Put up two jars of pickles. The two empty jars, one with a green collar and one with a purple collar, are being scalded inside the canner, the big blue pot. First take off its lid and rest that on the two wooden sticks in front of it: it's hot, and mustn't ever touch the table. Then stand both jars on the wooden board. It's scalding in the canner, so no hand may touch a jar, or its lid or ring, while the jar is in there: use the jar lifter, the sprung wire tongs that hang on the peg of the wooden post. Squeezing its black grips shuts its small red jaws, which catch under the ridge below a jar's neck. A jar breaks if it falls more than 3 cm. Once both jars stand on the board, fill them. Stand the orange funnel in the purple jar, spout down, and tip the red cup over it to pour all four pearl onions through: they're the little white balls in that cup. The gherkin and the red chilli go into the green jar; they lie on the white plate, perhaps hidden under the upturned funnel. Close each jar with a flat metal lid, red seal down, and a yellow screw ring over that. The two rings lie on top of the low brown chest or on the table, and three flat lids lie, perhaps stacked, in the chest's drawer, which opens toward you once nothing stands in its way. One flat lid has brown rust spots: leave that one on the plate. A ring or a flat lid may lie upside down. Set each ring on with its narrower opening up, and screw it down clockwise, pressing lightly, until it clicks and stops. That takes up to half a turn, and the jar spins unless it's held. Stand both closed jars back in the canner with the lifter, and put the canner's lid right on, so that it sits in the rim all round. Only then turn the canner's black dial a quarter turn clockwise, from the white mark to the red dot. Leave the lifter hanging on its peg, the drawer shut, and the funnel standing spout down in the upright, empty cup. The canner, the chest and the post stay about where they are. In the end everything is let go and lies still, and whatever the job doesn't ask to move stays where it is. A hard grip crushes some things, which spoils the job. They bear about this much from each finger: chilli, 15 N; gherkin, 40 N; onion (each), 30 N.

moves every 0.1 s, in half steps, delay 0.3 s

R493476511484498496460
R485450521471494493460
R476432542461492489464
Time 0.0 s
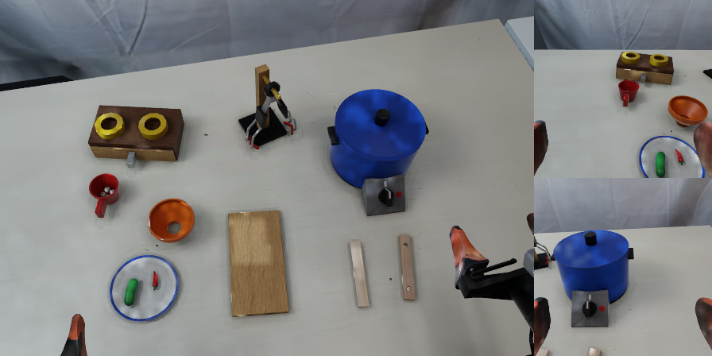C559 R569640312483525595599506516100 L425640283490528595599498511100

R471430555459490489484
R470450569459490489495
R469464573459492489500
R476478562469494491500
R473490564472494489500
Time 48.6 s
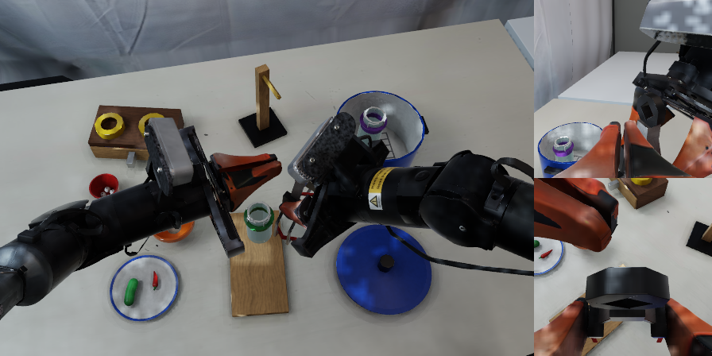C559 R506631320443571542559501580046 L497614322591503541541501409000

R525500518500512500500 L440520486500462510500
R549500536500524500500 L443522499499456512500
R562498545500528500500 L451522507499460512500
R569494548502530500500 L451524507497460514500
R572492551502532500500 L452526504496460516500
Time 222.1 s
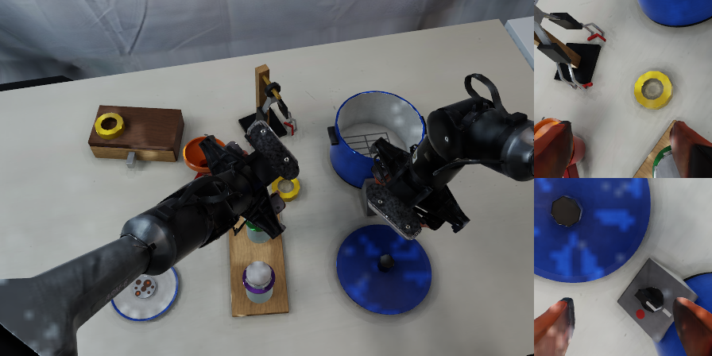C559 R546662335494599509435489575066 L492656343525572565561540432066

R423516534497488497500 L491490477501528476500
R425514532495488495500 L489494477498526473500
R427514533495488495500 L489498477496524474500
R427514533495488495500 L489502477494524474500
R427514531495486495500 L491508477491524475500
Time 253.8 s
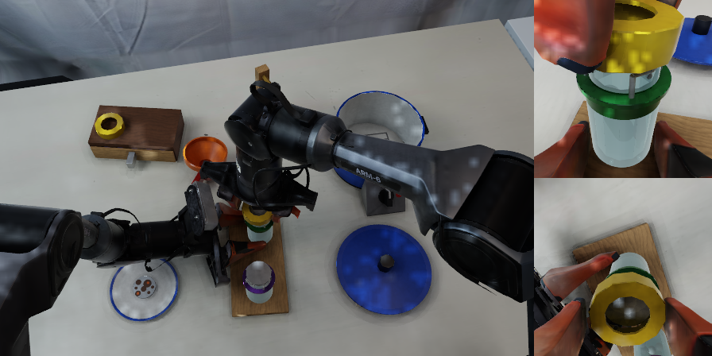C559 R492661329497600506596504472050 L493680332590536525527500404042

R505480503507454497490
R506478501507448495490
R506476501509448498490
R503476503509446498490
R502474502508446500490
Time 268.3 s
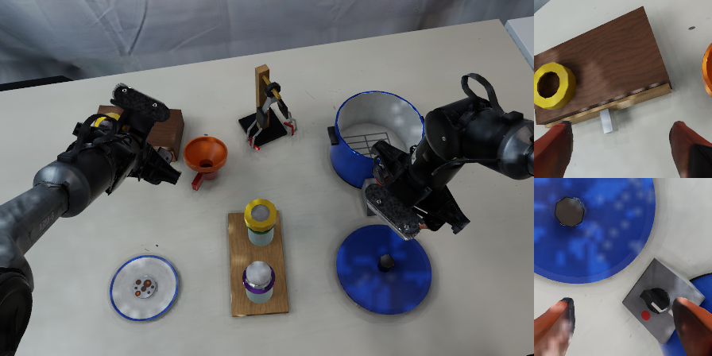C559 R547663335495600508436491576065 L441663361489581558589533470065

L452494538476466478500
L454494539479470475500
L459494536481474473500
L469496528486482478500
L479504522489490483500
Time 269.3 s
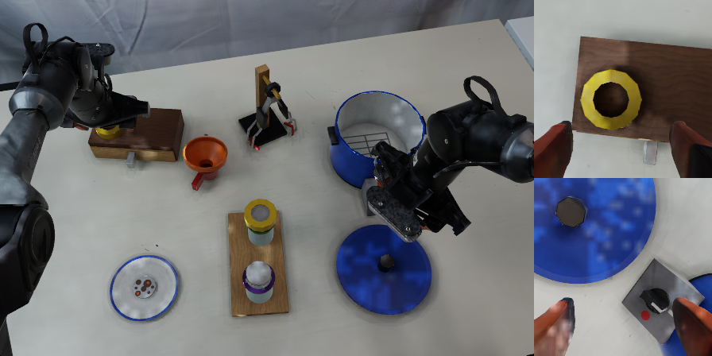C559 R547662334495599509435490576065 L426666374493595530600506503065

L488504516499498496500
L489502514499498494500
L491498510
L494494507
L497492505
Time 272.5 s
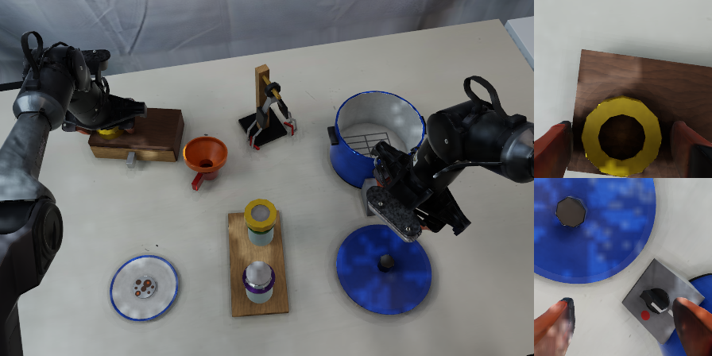C559 R547662334495599509435490576065 L423674379498596528600501505065

L500500500500500500473
L500500500500500500473
L500500500500500500485
L500500500500500500489
L500500500500500500489
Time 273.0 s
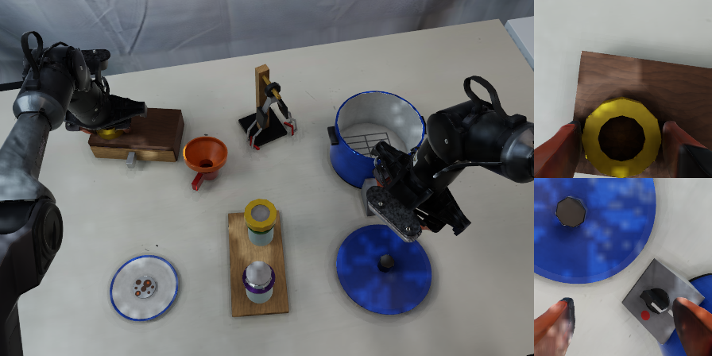C559 R547662334495599509435490576065 L423674379498596528600500505052

L500500500500500500489
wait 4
L506470491500502500490
L512438482500506500490
L528446457500512502490
L543464436500518502490
L554490426500522500490
L546498451502518500490
L544500452504518501490
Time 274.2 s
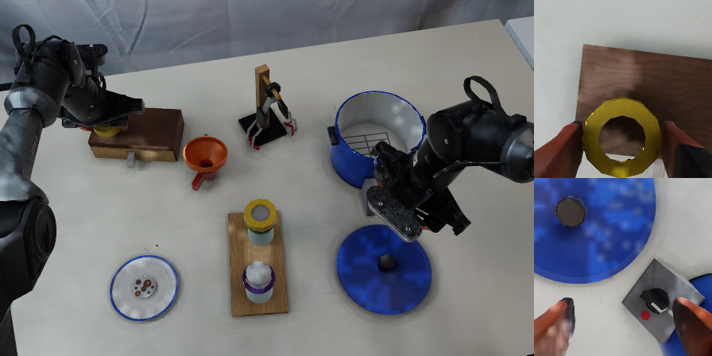C559 R547662334495599509435490576065 L424669375499596528600501503050

L545498447504520501490
L551502436504522499490
L544498452504518499490
L544500450504518499490
L547500445504518501490
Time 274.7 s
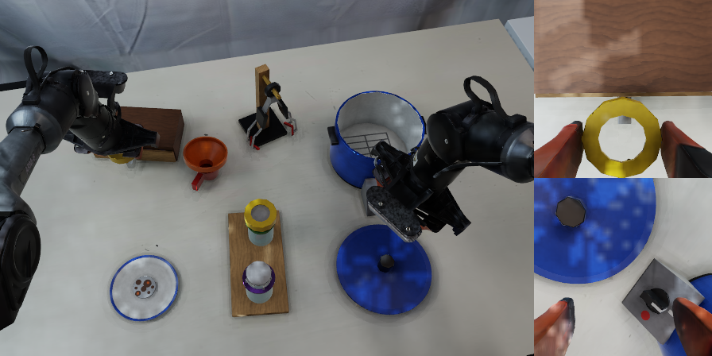C559 R547662334495599509435490576065 L433671362502596527599501489050

L554504434504522501490
L544502450502518500490
L542502450502518498490
L545502445504518499490
L552504432504522499490
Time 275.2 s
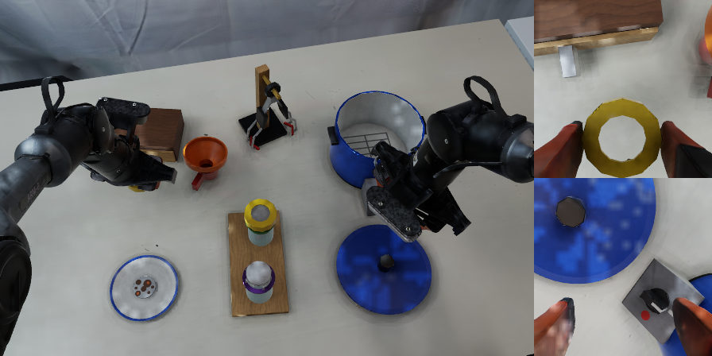C559 R547662334495599509435490576065 L442673350506596527597500477050

L543502448502518500490
L543502448502518500490
L544504442502518500490
L550508431502522500490
L541506446502518498490
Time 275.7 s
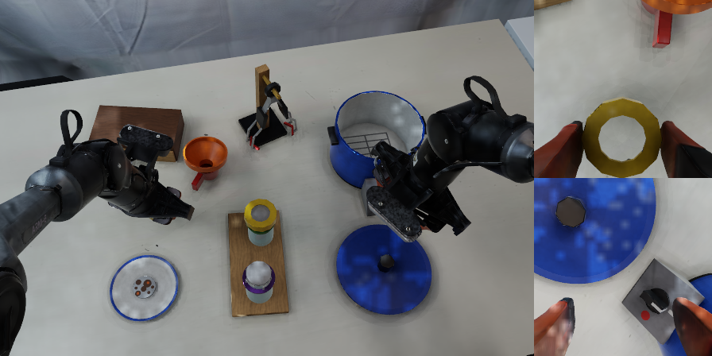C559 R547662334495599509435490576065 L450675339510596526594500465050

L541504446502518498490
L546504443502518498490
L550508433502520500490
L541506446502518500490
L533512454502514500490
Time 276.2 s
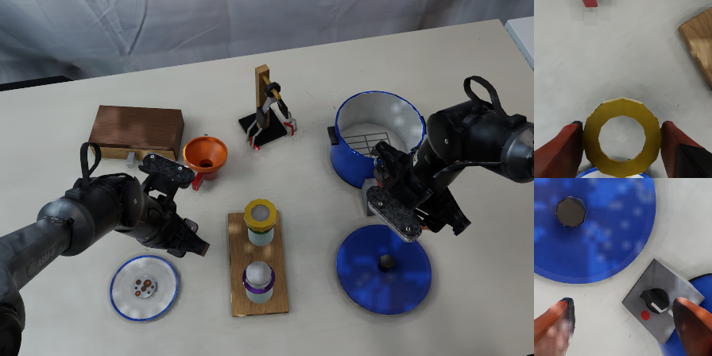C559 R547662334495599509435490576065 L459677327513596525589500454050

L529514461502512498490
L526516465502512498490
L524514468502510498490
L520510474502508500490
L517508479502508500490
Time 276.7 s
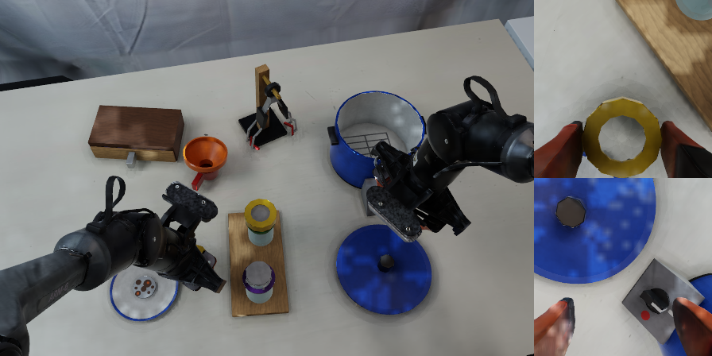C559 R547662334495599509435490576065 L466680317515596523583500444050

L511504486
L506506491
L504510493
L504516493
L502520492
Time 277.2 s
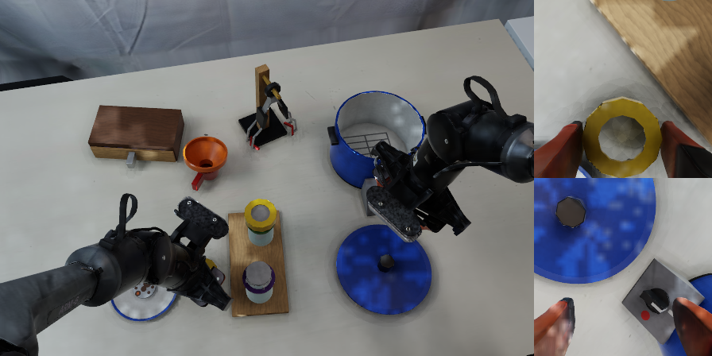C559 R547662334495599509435490576065 L469683313517596523580501440050

L502520492
L500516492
L500510492
L500508490
L500506492
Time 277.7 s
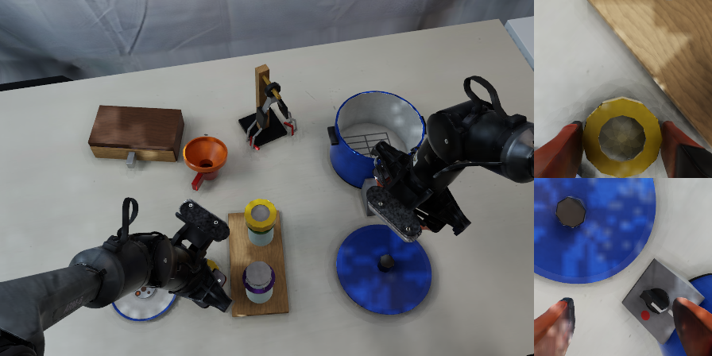C559 R547662334495599509435490576065 L470684313517595525580501440050

L500506492
L500506492
L499504494
L501502496
hold
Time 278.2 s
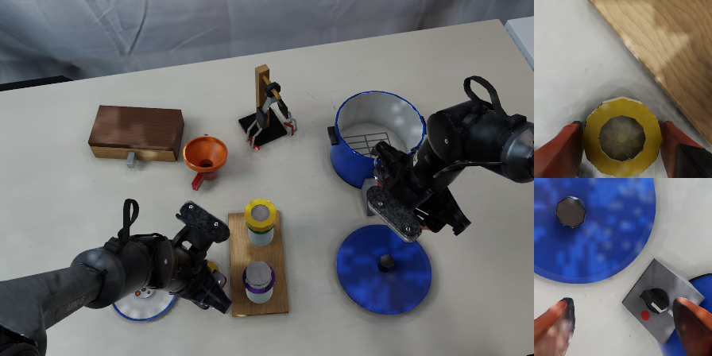C559 R547662334495599509435490576065 L470685313517595524580501440050

hold
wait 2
L500500500500500500517
L500500500500500500517
L501470496501494496511
L502442490504488491500
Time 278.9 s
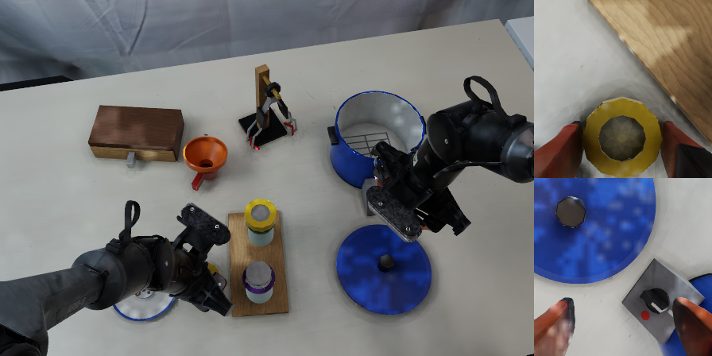C559 R547662334495599509435490576065 L470685312517596524580501440052

R471498491500504502500 L504442480505480485500
R442494485499506504500 L504458474508476483500
R420492480499508506500 L505476470508474483500
R410490480499510506500 L506482475512472482500
R408490479496512507500 L507482479517470481500
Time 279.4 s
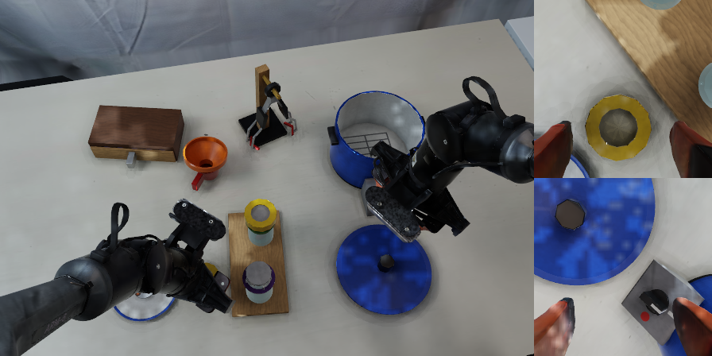C559 R545662334494599508436490576065 L470679311520594527583498445066

R411492478495512505500 L507482479517470481500
R413494476495510505500 L507480477520472484500
R412494474495510505500 L506480473522472486500
R414494474495510505500 L506480473522472486500
R412494474495512505500 L509482471525474487500
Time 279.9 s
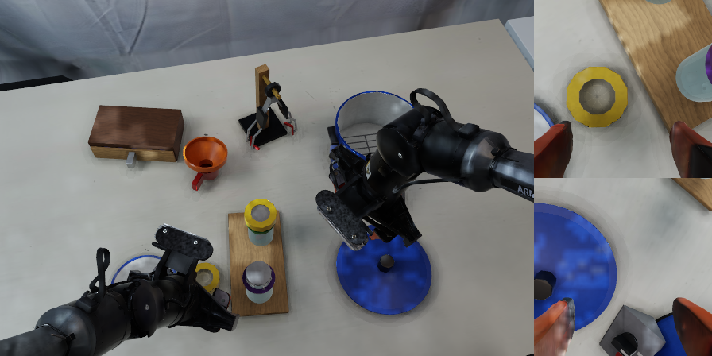C559 R528660330490599510441486580065 L471677304524590537592492461066

R412494472495512505500 L512482472527474490500
R414494472495510505500 L512484472528476492500
R414494472495510503500 L517486481532476495500
R412494474495510503500 L519490490533478497500
R414494474495510503500 L522494495533478499500
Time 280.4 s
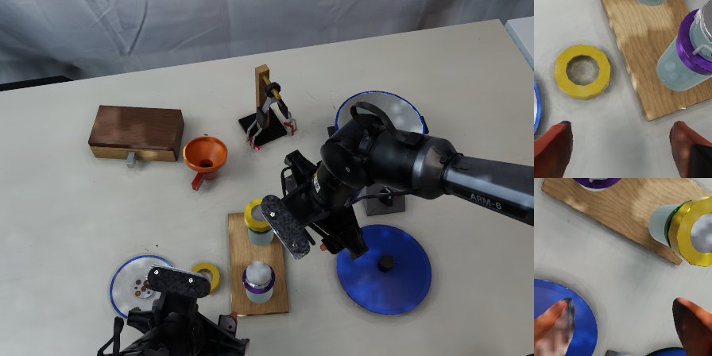C559 R510659325486599509447485584065 L474675296522582553596491474066

R414494474497510503500 L523500499533478501500
R414494472497510503500 L526502504533478501500
R416494473497510503500 L533500509533480499500
R415500475496510501500 L537498510533482497500
R415508475495510497500 L537498508535482498500
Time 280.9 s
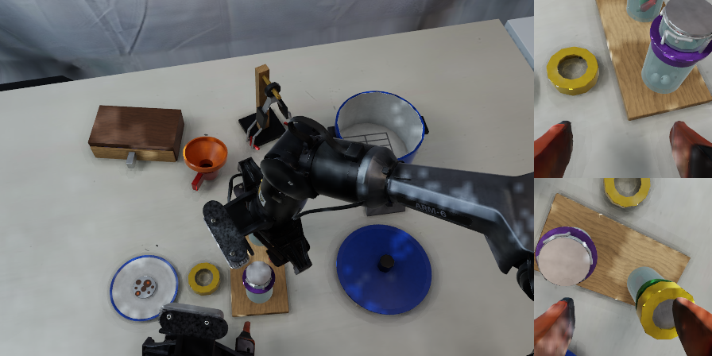C559 R492657320483598508454485587065 L478675292514568572599497484066

R419514476495510495500 L535498508533482497500
R441540480493506486500 L538500506535482500500
R462560487492504480500 L536500506533482499500
R477568491491502475500 L532500505531484499500
R489552495494502480500 L521496505523488499500
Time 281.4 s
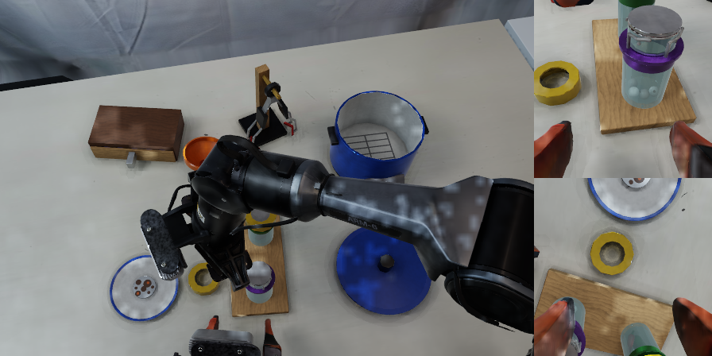C559 R475658315482598506460488591065 L485676293504551586600501494066

R497542497497500485500 L509494504513492497500
R498534500500500490500 L503494503507496497500
R498532500500498492500 L502494502
R500530500499498494500 L503496503
R500524500 L503496503
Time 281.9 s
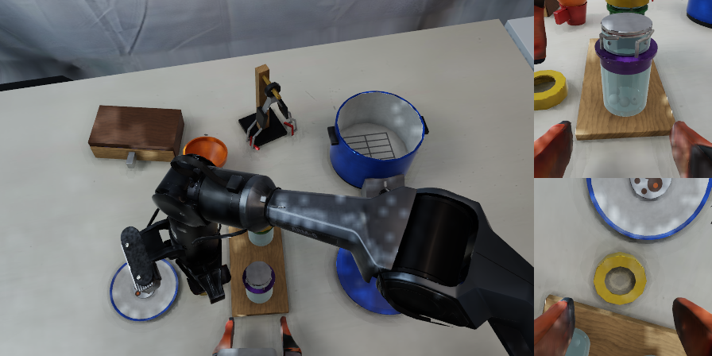C559 R471669313493600500461497592065 L490677294497538593600502502066

R498522500 L502496500
R498522498501498496500
R498524498
R498526500501498494500
R496518499
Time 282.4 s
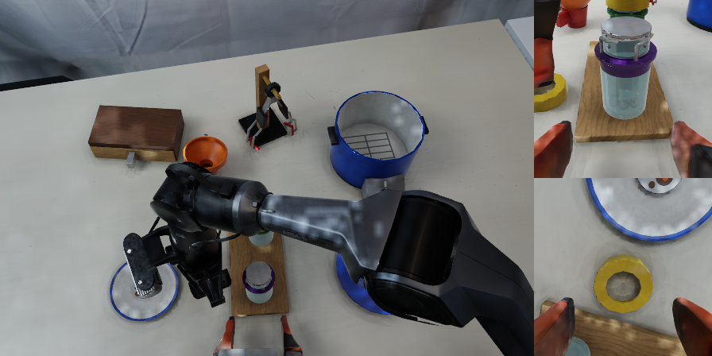C559 R471674313497600499462499592065 L490677294497536593600501503066

R496512499
R496504501
R494502501
R496502501
R495502503
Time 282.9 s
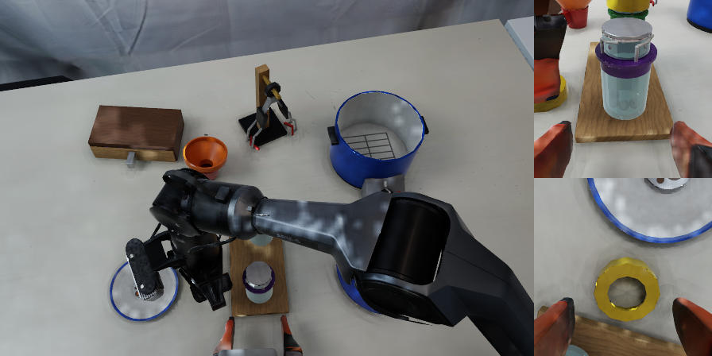C559 R472677313499600498461501592065 L490677294497536593600501503066

R496502501
hold
hold
hold
hold
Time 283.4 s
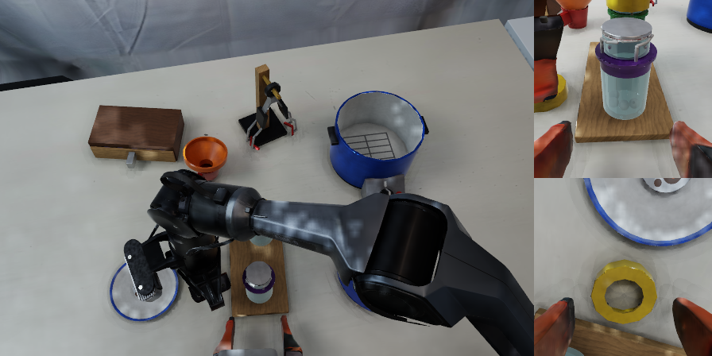C559 R471677313499600500461500592065 L490677294497536593600501503066

hold
R500508500
R502516498
R502520498
R503522497
R503524497
R503524497
R504524499
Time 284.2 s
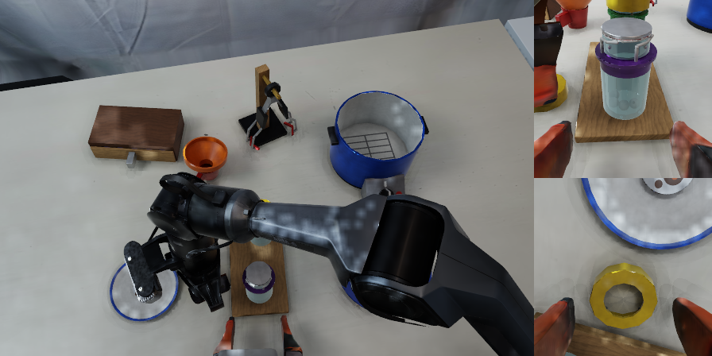C559 R471679313499600500461500592065 L490677294497536593600501503066

R504520499
R504514499
R504508499
R504506499
R504506499
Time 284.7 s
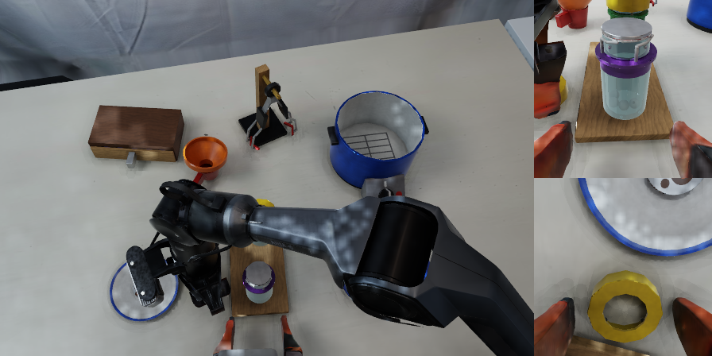C559 R471682313499600500461500592065 L490677294497536593600501503066

R502504498
hold
hold
hold
R500502500500498500472
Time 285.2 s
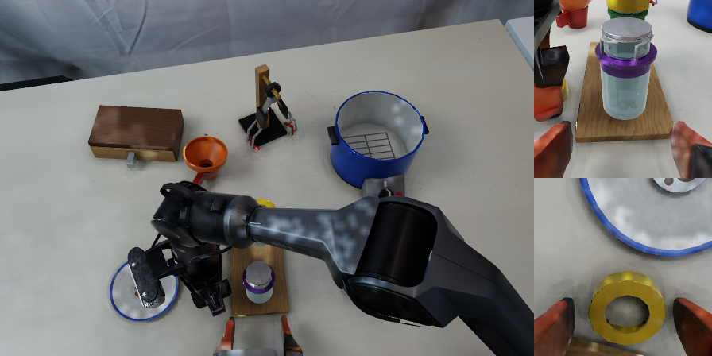C559 R471683313499600500461500592065 L490677294497536593600501503066

R500500500500498500472
R500500500500500500485
R500500500500500500488
R500500500500500500488
R500500500500500500488
hold
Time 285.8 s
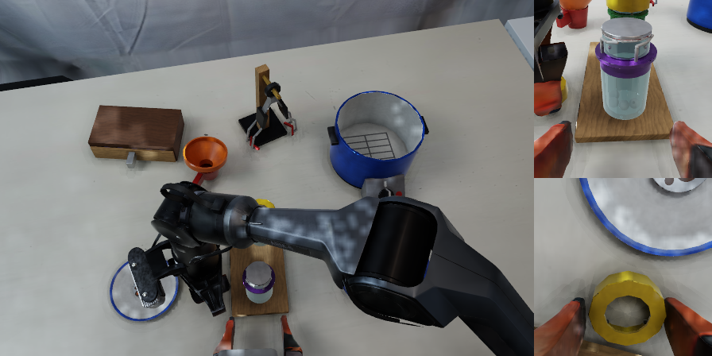C559 R471683313499600500461500592050 L490676294497536593600501503066

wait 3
R502470500501500504490
R502440502503500507490
R502440502503500507490
R500422502504498511490 L499508522
R504412501504498511490 L500514543
R506402499504498511490 L501522558
R519404498504484509490 L503520560
R530410494505470505490 L503518558
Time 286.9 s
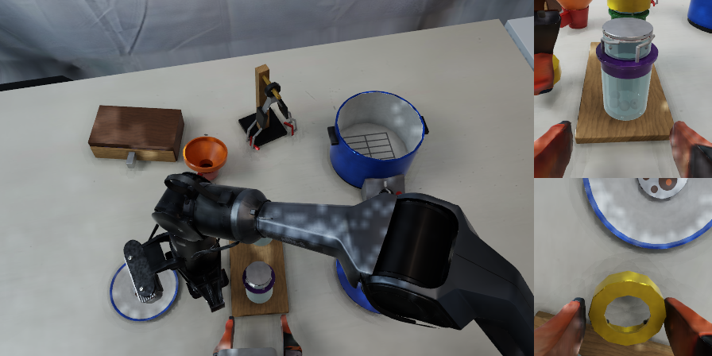C559 R470675313494600502460496592050 L490677295497536593600501503066

R539436492504458501490 L503512540
R543460493503454497490 L506510520
R543478491501454494490 L505508507
R543484491499454494490 L503508503
R541484491499452494490 L502508500496502499466
